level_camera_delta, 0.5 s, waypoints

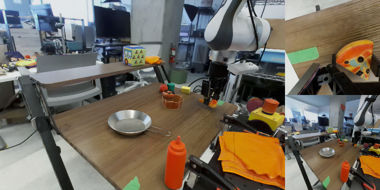R 301 265 619, -1 100 1, -82 0 -57, 58. Camera 293, 2 38 93, 100 -6 0

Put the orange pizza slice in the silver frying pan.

R353459413498500498460
